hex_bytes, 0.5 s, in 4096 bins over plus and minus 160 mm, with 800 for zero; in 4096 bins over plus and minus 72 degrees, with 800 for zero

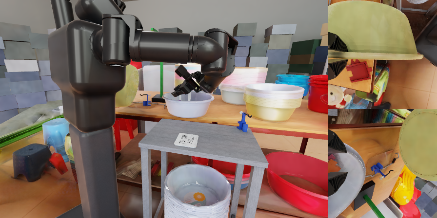R 70 180 1017, -54 42 73, 47 -57 67, 33. L -302 -31 1119, -18 98 8, -97 -19 15, 11. Camera 360, 0 28 96, 100 0 0

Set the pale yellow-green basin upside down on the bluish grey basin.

8C37038017DD88C867A7786878B7B882C81B754FFF
